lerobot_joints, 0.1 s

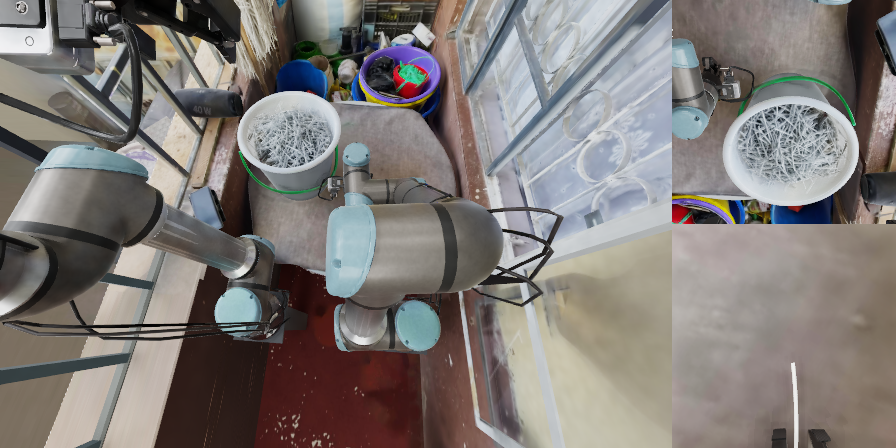R joints 95 -77 128 -141 -90 92, 427 -54 13, 0 0 -100, 100 7 0, 15. L joints 1 -106 32 -15 -62 -90, 258 142 714, 47 2 -88, -1 100 2, 88. Camera -21 -46 907, 38 5 -93, 7 -100 -3
{"right_j1.pos": 95.5, "right_j2.pos": -77.4, "right_j3.pos": 128.0, "right_j4.pos": -140.6, "right_j5.pos": -89.8, "right_j6.pos": 91.6, "right_grip.pos": 17, "left_j1.pos": 0.6, "left_j2.pos": -106.0, "left_j3.pos": 32.3, "left_j4.pos": -15.5, "left_j5.pos": -62.1, "left_j6.pos": -89.7, "left_grip.pos": 100}

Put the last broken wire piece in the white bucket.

{"right_j1.pos": 95.5, "right_j2.pos": -77.5, "right_j3.pos": 128.1, "right_j4.pos": -140.7, "right_j5.pos": -89.8, "right_j6.pos": 91.6, "right_grip.pos": 0, "left_j1.pos": 0.6, "left_j2.pos": -106.0, "left_j3.pos": 32.3, "left_j4.pos": -15.5, "left_j5.pos": -62.1, "left_j6.pos": -89.7, "left_grip.pos": 100}
